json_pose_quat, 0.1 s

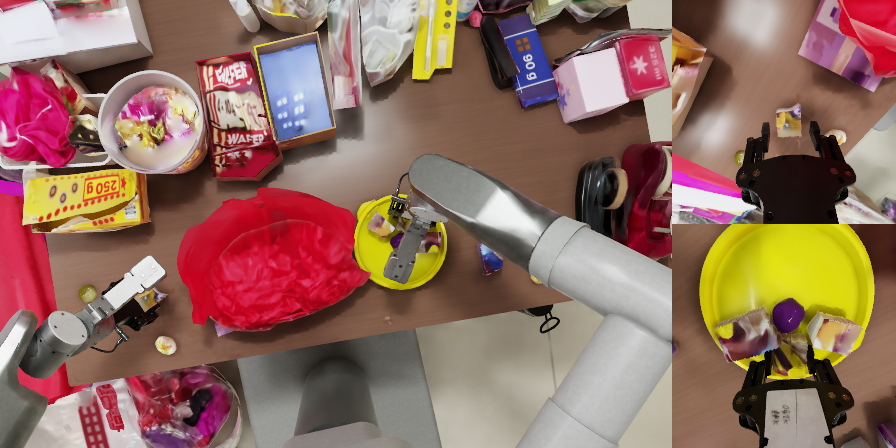R 383 -219 31, -11 7 -99, 51 86 0, 41. L 339 281 81, 14 -22 -97, -85 -52 -1, 50. Camera 358 -74 1175, 4 -1 -100, -20 -98 0
{"right": {"position": [0.383, -0.219, 0.031], "rotation": [0.064, -0.263, -0.962, -0.018], "gripper": 0.041}, "left": {"position": [0.339, 0.281, 0.081], "rotation": [0.062, 0.865, -0.484, 0.116], "gripper": 0.050}}

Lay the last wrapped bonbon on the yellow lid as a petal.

{"right": {"position": [0.383, -0.219, 0.038], "gripper": 0.048}, "left": {"rotation": [0.062, 0.865, -0.484, 0.115], "gripper": 0.051}}
